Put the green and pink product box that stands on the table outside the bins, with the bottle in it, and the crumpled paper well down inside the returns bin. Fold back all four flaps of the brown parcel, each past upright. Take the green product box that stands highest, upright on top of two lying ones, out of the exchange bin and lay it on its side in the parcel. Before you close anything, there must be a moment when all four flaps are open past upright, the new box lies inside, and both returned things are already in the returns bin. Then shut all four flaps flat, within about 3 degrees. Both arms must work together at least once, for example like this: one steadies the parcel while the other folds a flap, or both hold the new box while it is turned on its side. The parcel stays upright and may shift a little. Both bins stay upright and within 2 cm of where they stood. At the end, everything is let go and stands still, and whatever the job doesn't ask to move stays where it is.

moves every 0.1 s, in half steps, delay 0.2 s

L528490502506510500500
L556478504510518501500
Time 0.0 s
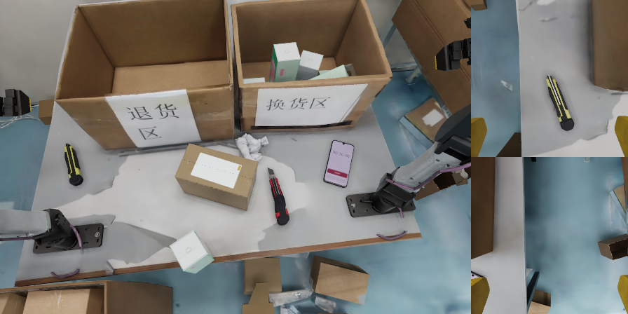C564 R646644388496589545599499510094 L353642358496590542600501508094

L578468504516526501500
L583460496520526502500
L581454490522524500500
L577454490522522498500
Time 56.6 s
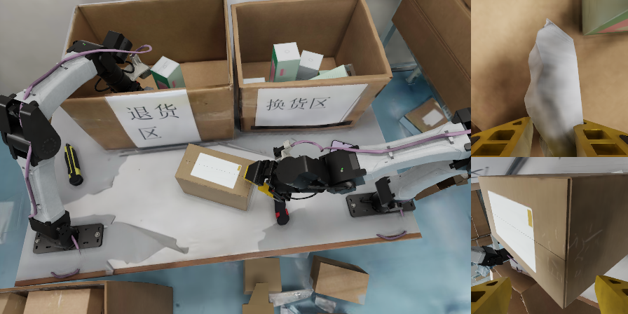C564 R508678317425563522560578482061 L414689400507598519582505443025

L494490496
L496490500
L498490502
L498490504
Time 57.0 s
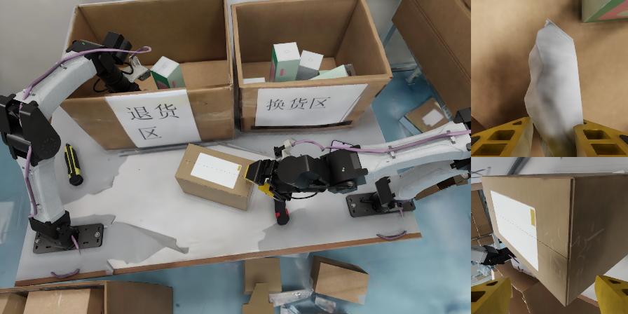C564 R508677317425563522560578482061 L413689398506599516582504443025

L498490504
L498490504
L498490504
L498490504
L498490504
L498490504
L498490504504502500540
L498490504504502500540
L500490504504502500540
L500490504504502500521
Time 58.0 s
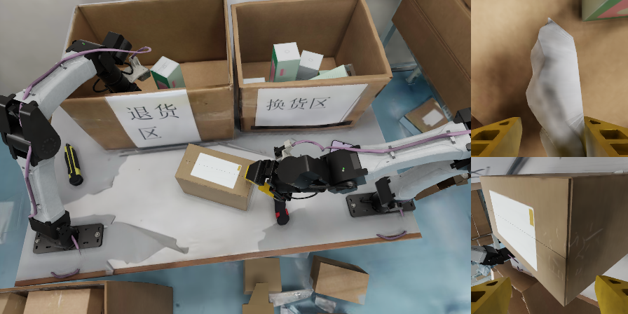C564 R509678317425563521560578482061 L413689398506599516582504443052

L500490504504502500512
L500490504
L500490504
L500490504
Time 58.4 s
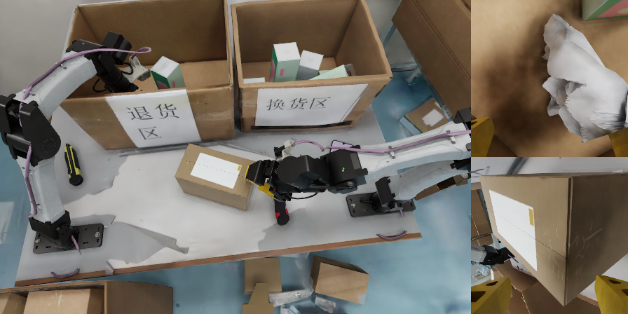C564 R509678317425563521560578482061 L413689398505599516582505442083

L500490504
L502444504512500495500
L502400504521500492500
L502356504533498486500
L500326502541496483500
L502316496546494477500
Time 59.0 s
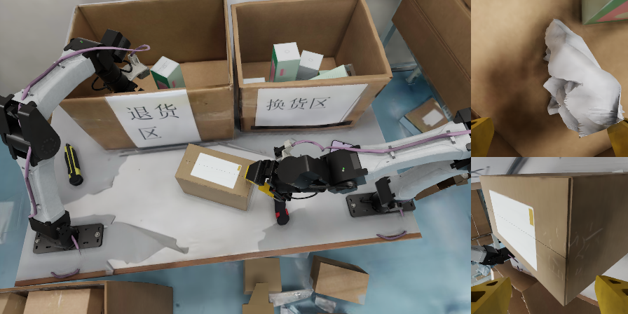C564 R509678317425563521560578482061 L413685399506598519581506442083

L506322494546492475500
L515336489542494473495
L523342490540496471495
L533340484538500469494
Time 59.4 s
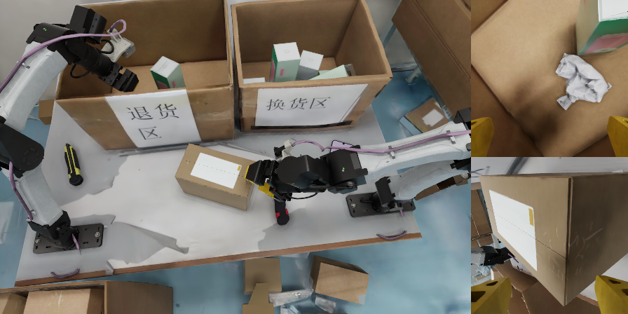C564 R509678317425563521560578482061 L413659399514591539583511445083

L540336479539504467494
L554348454533514466494
L568364429527522468494
L573406413516528475494
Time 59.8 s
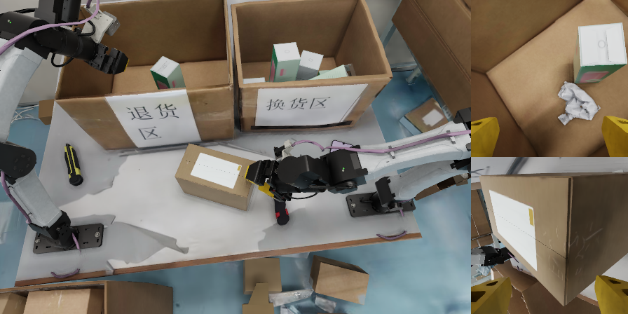C564 R509678317425563521560578482061 L415638398523580556585511448075

L573438409509530481494
L567464411503532486494
L547480437501522490494
L547486441501524490494
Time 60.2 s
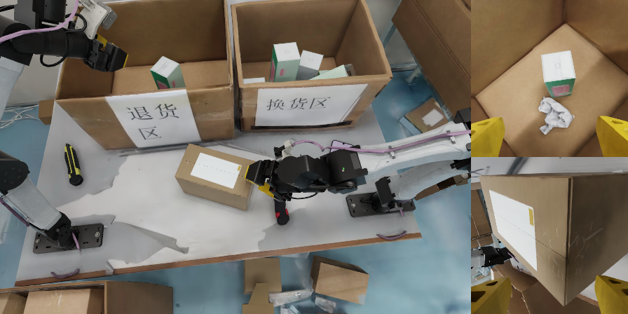C564 R509678317425563521560578482061 L425625387538572558578508438066

L549488434501526492494
L558486418501532492494
L549476434505526490494
L545478433503526490494
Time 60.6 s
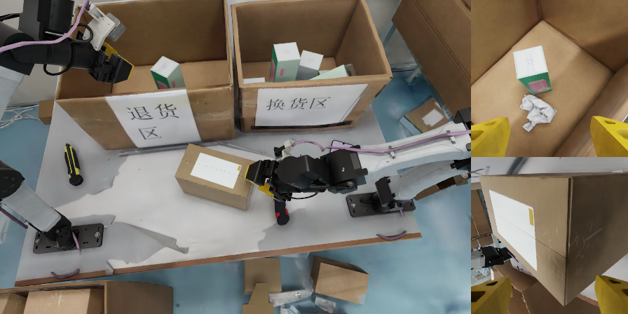C564 R509678317425563521560578482061 L431626378545574551571505430058

L547482429501528492494
L556486420501532492494
L545488433501526492494
L543488431501526492494
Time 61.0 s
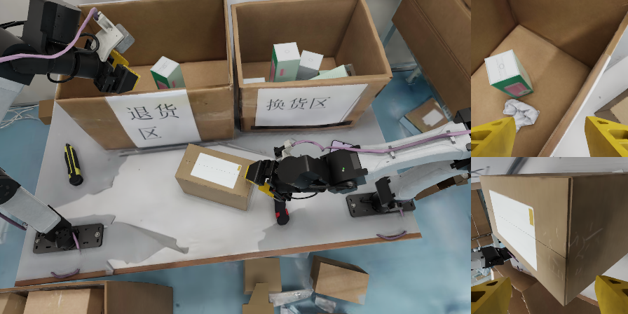C564 R509678317425563521560578482061 L439625369552573545562504422049

L546486429501528492494
L556488420501532492494
L545488433501528492494
L545498439500528494494
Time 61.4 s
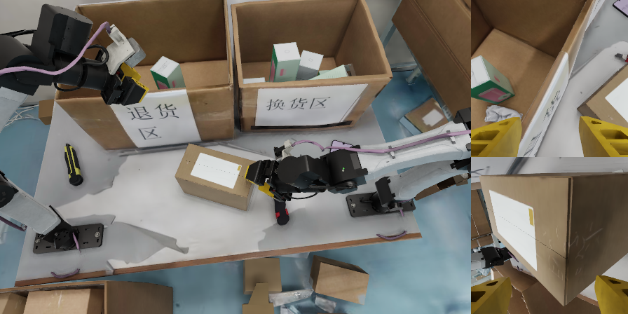C564 R509678317425563521560578482061 L446626360557574537552503414041

L549506440500532496494
L555512438500534496494
L565524443498538498494
L570538455498538500494
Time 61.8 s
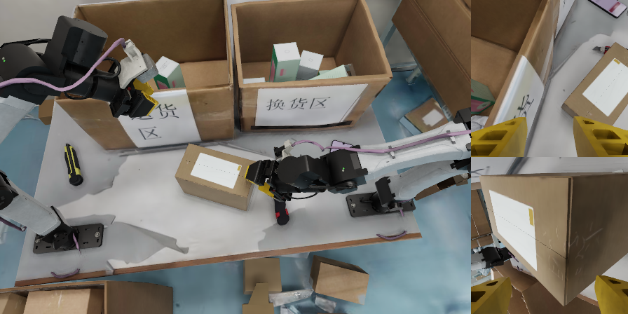C564 R509678317425563521560578482061 L453628351560575527540502408033

L569544469500536500494
L572558475498538504494
L572564479500538504494
L570560481500538504494
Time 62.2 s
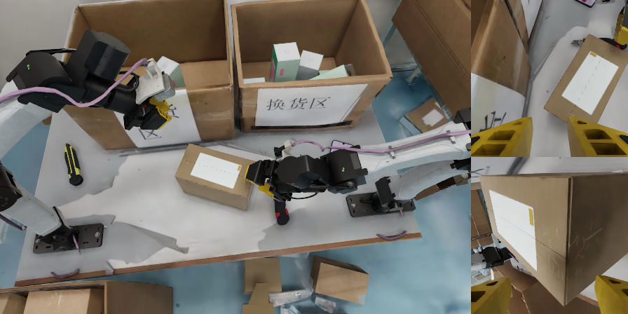C564 R509678317425563521560578482061 L461635345561578516524501403024

L570560479500538504494
L570560479500540504494
L570554479500538502494
L566554479500538500494
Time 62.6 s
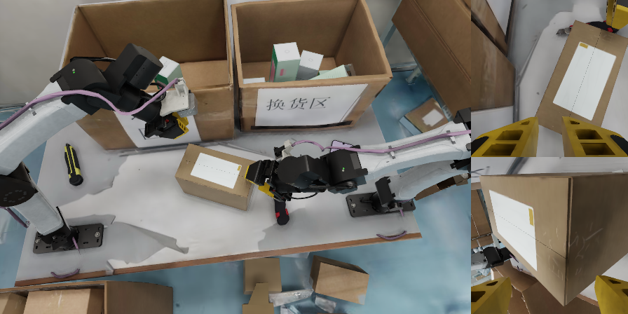C564 R509678317425563521560578482061 L469647343556582504507500400016

L562556479500536500495
L558556480500534500495
L547538484500526498495
L537532485500520496500
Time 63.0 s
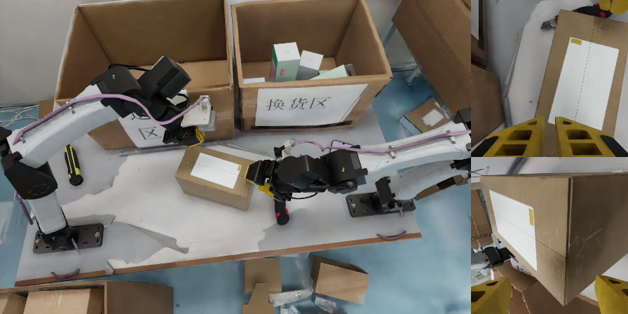C564 R509678317425563521560578482061 L477658342551586495492499400006

L529526486500516494500
L527526488500514494500
L525536486498512496500
L523538486496510498500
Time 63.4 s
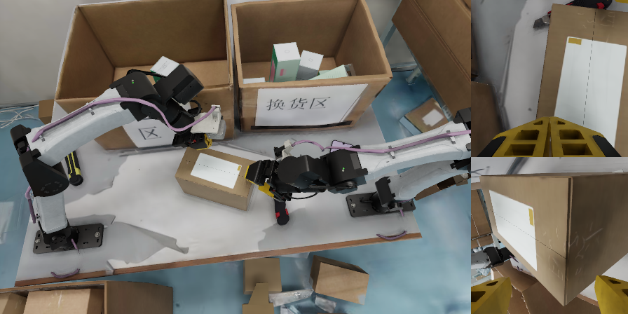C564 R509678317425563521560578482061 L481664341549587492484501401000

L521534486496508498500
L521528488496508498500
L519526487496508498500
L517528487496508498500
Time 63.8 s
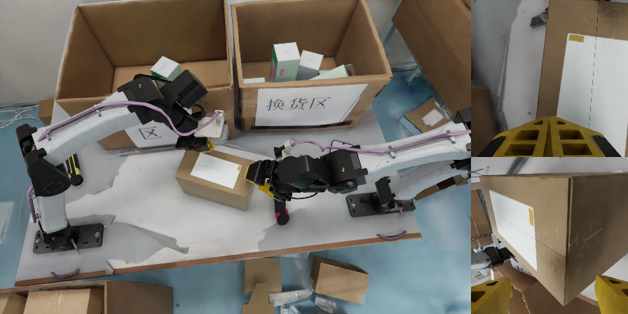C564 R509678317425563521560578482061 L482668341548587492481501402000

L517530485496508500500
L515524485496506500500
L515518485496506498500
L513512487496506498500
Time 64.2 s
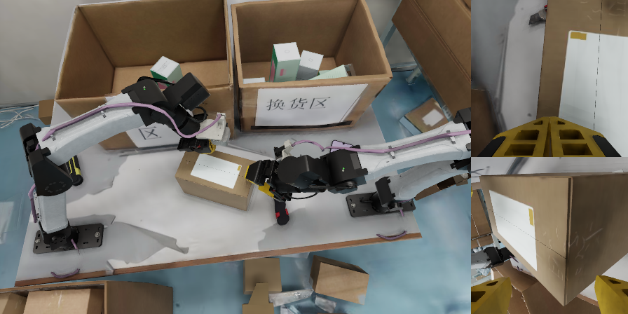C564 R509678317425563521560578482061 L483671341547588491480501402000

L511510487496504498500
L511510487496504498500
L511510487496504498500
L511510487496504498500
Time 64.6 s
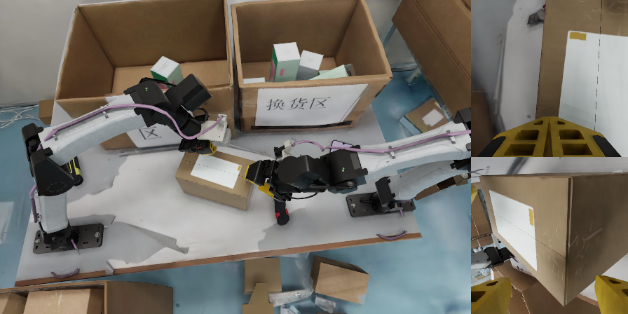C564 R509678317425563521560578482061 L483672341547588491479501402000

L511510487496504498500
L511510487494504498500
L509510489494504498500
L507506492
L504504494
L504504494
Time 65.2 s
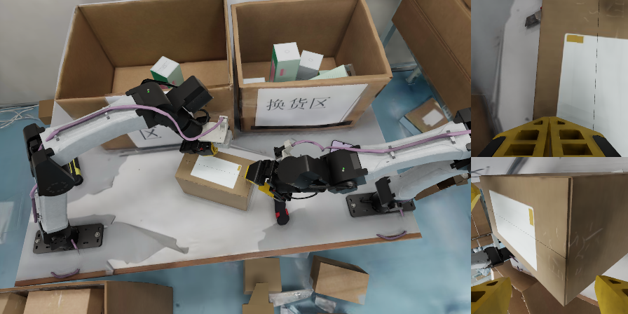C564 R509678317425563521560578482061 L484672340547588490478500402000

L504504494
L504504494
L504504494
L504504494
L502504496
L502504496
L502504496
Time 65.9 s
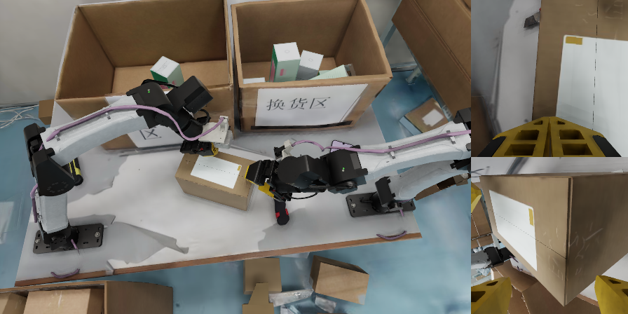C564 R509678317425563521560578482061 L484672340548587489478500402000

L502502496
L502504496
L502504496
L502502496
L502502496
L502504496
L502502496
L500502496
R498500502502500504500 L502518496
R494500504503500508500 L502534496
R492498505505500510500 L502546496
R487492507505500512500 L506540496
R487488507505500512500 L508524499
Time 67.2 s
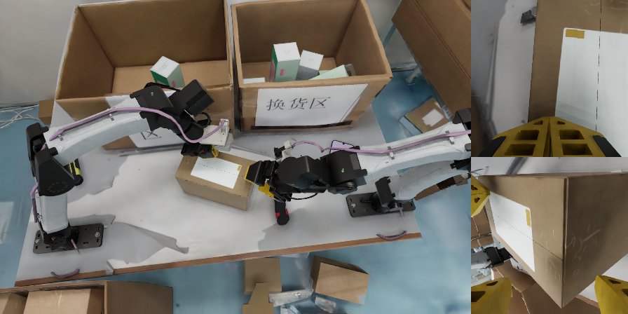C564 R509679317425562521560578482061 L484677339546588488478498403000

R487486509507502513500 L502524498
R487488511507502515500 L498524498
R485488513507502513500 L494524496500500506500
R483490513507502509500 L490524495499498508500
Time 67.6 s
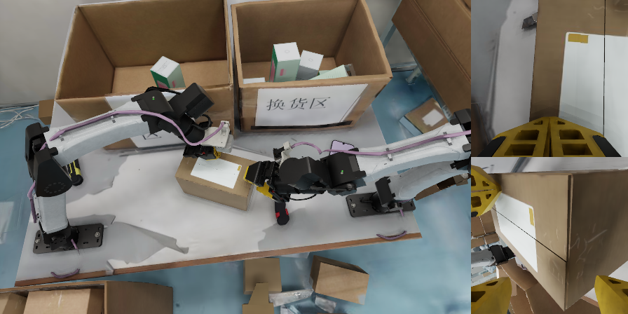C564 R507679317422559521556581482061 L486678340551585488477500403000

R479488512506502506500 L490524495497498508500
R479492512506502504500 L488524495497498508500
R481492511506502502500 L488524493497498510500
R483488509506500504500 L488524493497498510500
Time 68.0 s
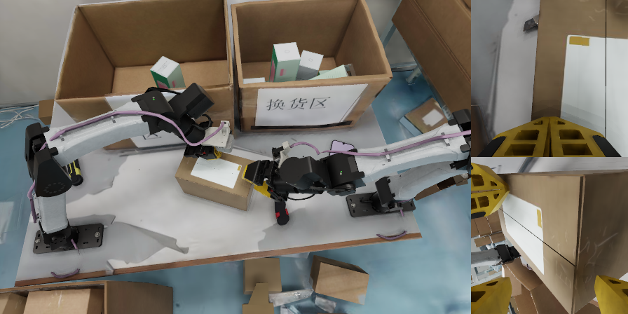C564 R506678318420556522553583483061 L486678340551585489477501403000

R485480507504500504500 L488524495497498510500
R485474507504500506500 L488524495497498510500
R485472507504500504500 L488524495497498510500
R486472505 L488524495497498510500
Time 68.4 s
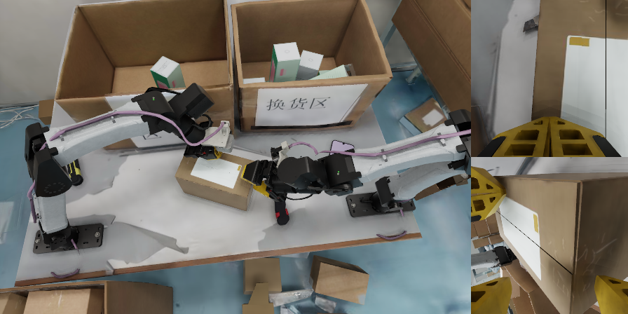C564 R506679319420556522554583483061 L486678340552585488477501403000

R488472505 L488524495497498510500
R490476505 L488524495497498510500
R492478505 L488524495499498510500
R492476503 L488522495499500510500
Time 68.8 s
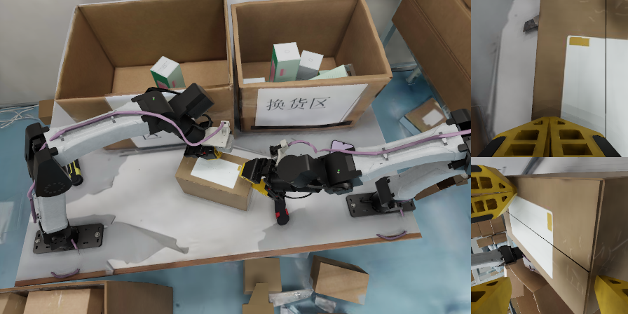C564 R504677319420555523552584483061 L486678340552585488477501403000

R492478503 L488522495497500510500
R492480503 L488522495497500510500
R492482503 L488522495497498510500
R492482503 L488522495497498510500
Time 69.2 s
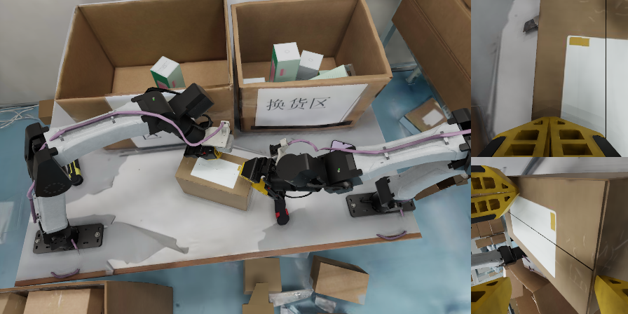C564 R504676319420556523553583483061 L486678340552585489477501403000

R492484503 L488522495497498510500
R492486503 L488522495497498510500
R492488503 L488522495499500510500
R492488503 L488522495499500510500
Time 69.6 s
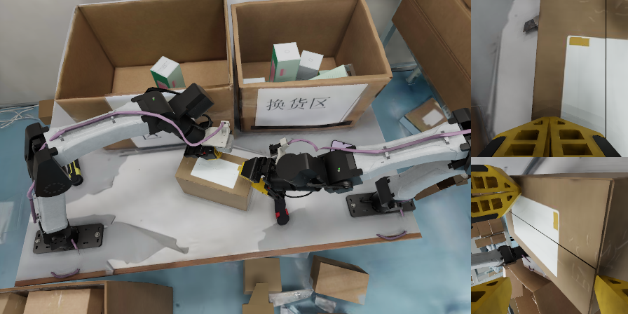C564 R504675319420556523553583484061 L486678340552585489477501403000

R492490503 L488522495497498510500
R492490503 L488522495497498510500
R492490503 L488522495497498510500
R492490503 L488524495497500510500
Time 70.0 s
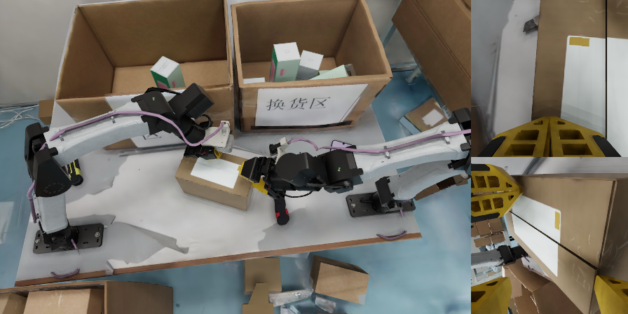C564 R504675319420556523554583485061 L486678340552585489477501403000

R494490504 L488522495497500510500
R494490504 L488522495497498510500
R494490504 L488522495497498510500
R494490504 L488522495497498510500
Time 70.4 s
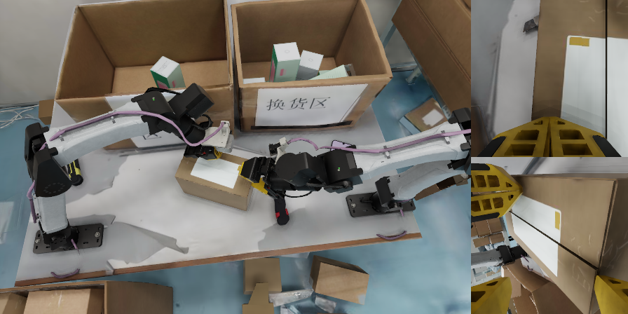C564 R504675319421556523554583485061 L486678340552585489477501403000

R494490504 L488522495497500510500
R494490504 L488524495497500510500
R494490504 L488522495497498510500
R494490504 L488522495497498510500
R494492504 L488522495497498510500
R492478503 L488522495497500510500
R492466503 L488522495497500510500
R492460503 L488522495497500510500
R496462504 L488524493497498510500
R520492498 L488522493497500510500
R543530487501500488500 L488522493497500510500
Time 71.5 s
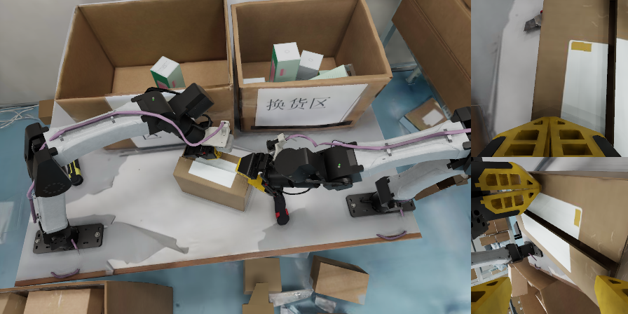C564 R501668320418552523550585484061 L486678340552585489477501403000

R554546482499498484500 L490522495497500510500
R551554486499498484500 L488524495497498510500
R541556485499498484500 L490522493497498510500
R535560485499498484500 L490522493497500510500
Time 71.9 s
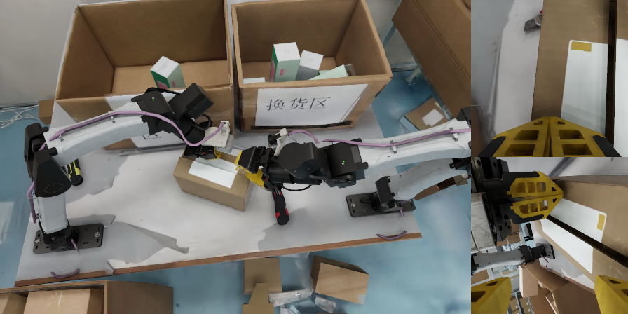C564 R502665322416548525546587484061 L486678340552585489477501403000

R531560484499496484500 L490522495497500510500
R529562484497496484500 L490522495497500510500
R527562484497496484500 L490522495497498510500
R527560484497496484500 L490522495497498510500
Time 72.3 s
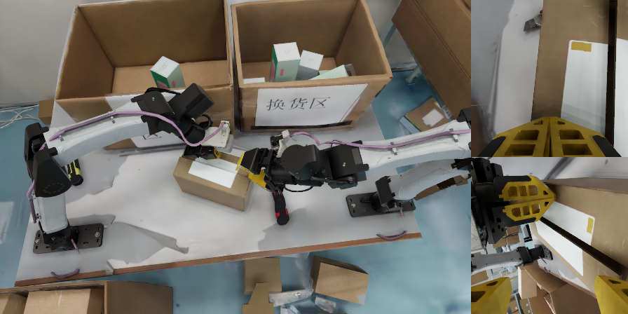C564 R503667322416548526546588484061 L486678340552585489477501403000

R527558484497496484500 L490522495497500510500
R527556484497496482500 L490522495497500510500
R527556484497496482500 L490522495497500510500
R527556484498496480500 L490522493497498510500
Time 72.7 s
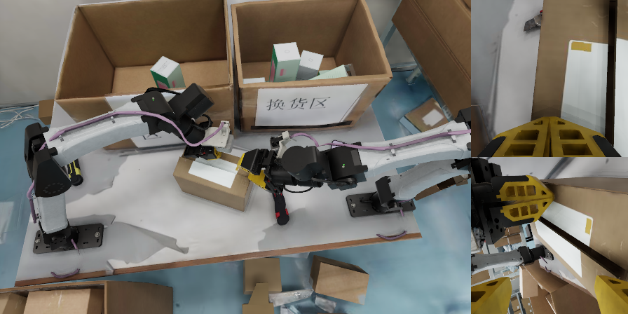C564 R503668322416547526544588484061 L486678340552585489477501403000

R529556484498496480500 L490522495497498510500
R529558484498496480500 L490522495497500510500
R529558484498496480500 L490522495497500510500
R529558484498496480500 L490522495497500510500
R529558484498496480500 L490522495497498510500
R529558484498496480500 L490522495497498510500
R527550486497496482500 L490522495497498510500
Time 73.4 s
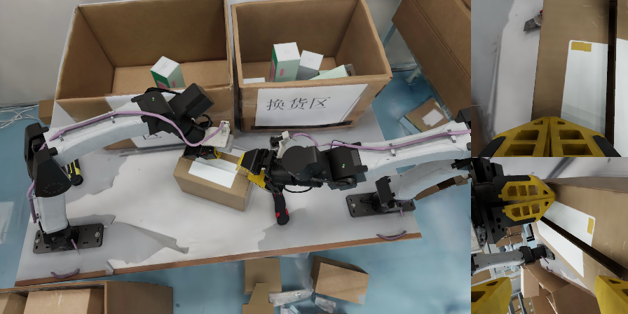C564 R503668322415547526544588484061 L486678340552585489477501403000

R519534489497498486500 L490522495497500510500
R513516493499498492500 L490522495497500510500
R508508495 L490522495497500510500
R506508494 L490522495497498510500
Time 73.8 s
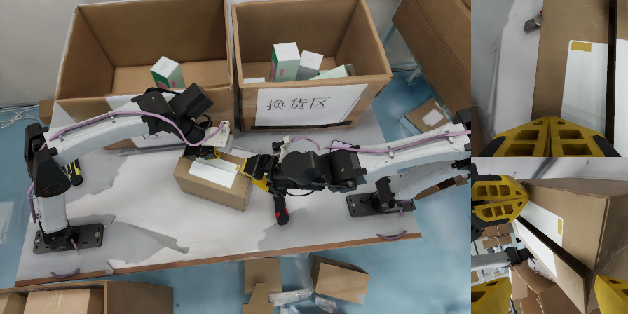C564 R505674321418552525550585485061 L486678340552585489477501403000

R506508494 L490522495497498510500
R506508494 L490522495497498510500
R506508494 L490522495497500510500
R506508494 L490522495497500510500
R506506494 L490522495497500510500
R506504496 L490522495497498510500
R504502498 L490522495497498510500
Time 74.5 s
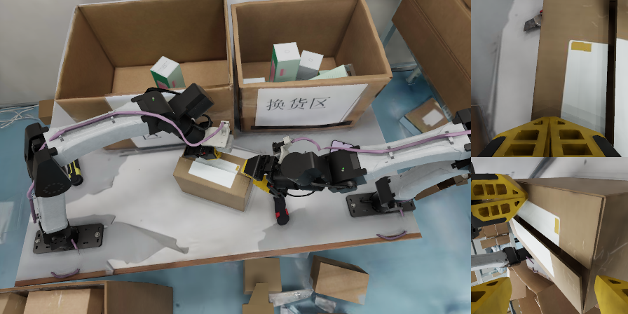C564 R506674320419553525551585485061 L486678340552585489477501403000

L490522495497498510500
L490522495497500510500
R500496498 L490522495497500510500
R500496498 L490522495497500510500
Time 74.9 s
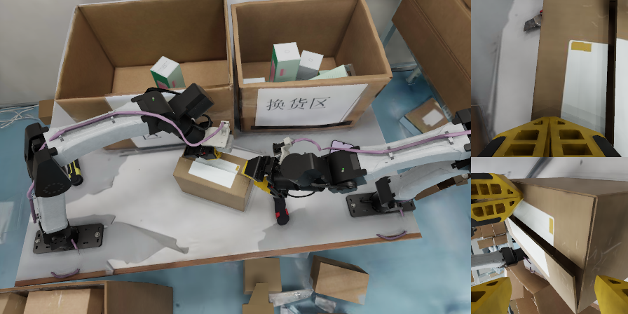C564 R506675320420554524552584485061 L486678340552585489477501403000

R500496498 L490522495497498510500
R500496498 L490522495497498510500
R500496498 L490522495497498510500
R500496498 L490522495497500510500
R500496500 L490522495497500510500
R492494497498502502500 L490522495497500510500
R486494497500504502500 L490522495497498510500
R480494498 L490522495497498510500
R474492504500506500500 L490522495497498510500
R469492512502506500500 L490522495497500510500
R469490514502506502500 L490522495497500510500
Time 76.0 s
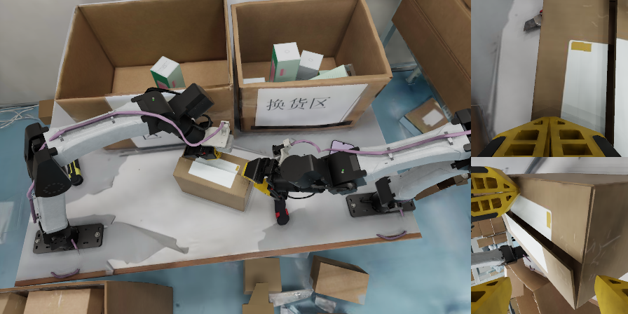C564 R506675319420555523552584484061 L486678340552585489477501403000

R471490516502506502500 L490522495497500510500
R471486516502506502500 L490522495497498510500
R471478516 L490522495497498510500
R469470516502504504500 L490522495497498510500
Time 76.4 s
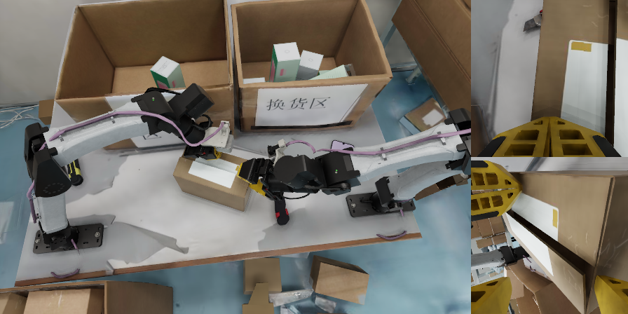C564 R503675318420556523553583483061 L486678340552585489477501403000

R469464514502504504500 L490522495497500508500
R473464510502504504500 L490522495497500508500
R476462504 L490522497497500508500
R480462498 L490522495497498510500
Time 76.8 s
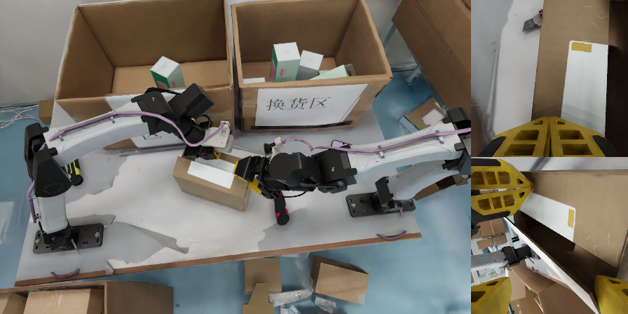C564 R500672319420555524553583483061 L486678340551585489477501403000

R484474501 L490522495497498510500
R488486505 L490522497497498510500
R489498507504504498500 L490522497497500508500
R491498507504504498500 L490522495497500510500
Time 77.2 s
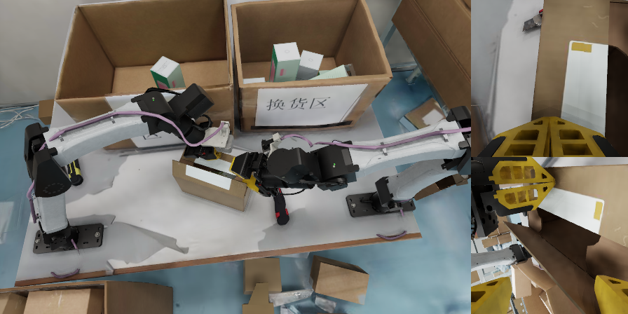C564 R498667318419554523551584483061 L486678340551585489477501403000

R489498507504504498500 L490522495497498510500
R489494507504504500500 L490522497497498510500
R489494507504504500500 L490522497497498510500
R489494507504504500500 L490522497497500508500
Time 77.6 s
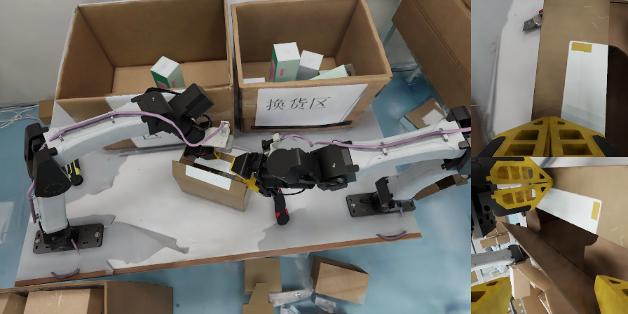C564 R498668318420555523552584483061 L486678340551585489477501403000

R489494507504504500500 L490522497497500508500
R489494507504504500500 L490522497497498510500
R489494507504504502500 L490522495497498510500
R487494507504504502500 L490522495497498510500
R489494507 L490522497497500510500
R489494507 L490522497497500508500
R490492505 L490522495497498508500
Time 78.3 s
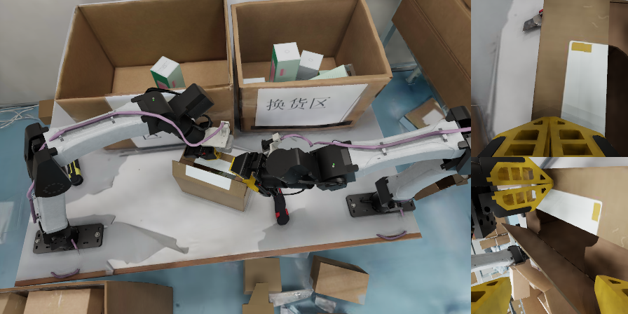C564 R498668319420555524552583483061 L486678340551585489477501403000

R490492505 L490522495497498510500
R486492495 L490522497497498510500
R481492485 L490522497497500510500
R480494474 L490522495497500510500
R478494472 L490522495497498510500
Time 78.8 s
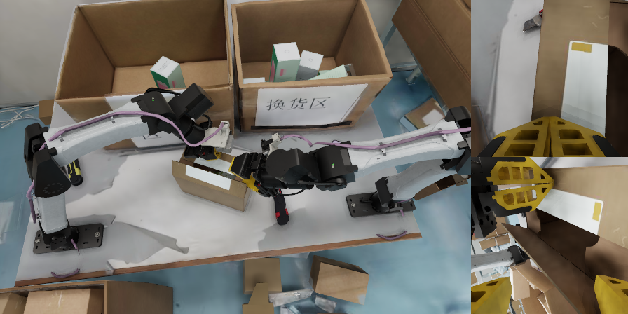C564 R498668318420555524552584483061 L486678340552585489477501403000

R480498474502506500500 L490522497497498510500
R482500475502506500500 L490522497497498510500
R484504477502506500500 L490522495497500510500
R486508477502506500500 L490522497497500510500
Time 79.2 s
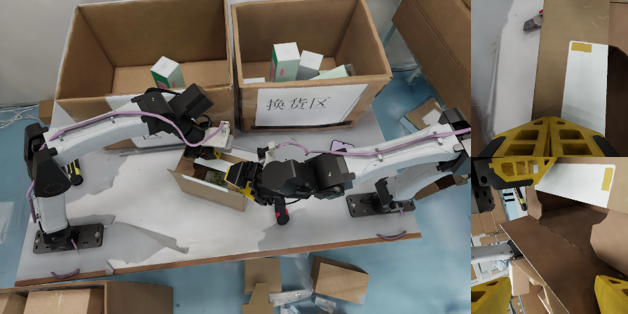C564 R495667312420555523552584484061 L486678340552585489477501403000

R500506506502506500500 L490522497497498510500
R514504533500506500500 L490522495497498510500
R523514544498506494495 L486512497497498510500
R531528542495504486495 L484500499497500510500
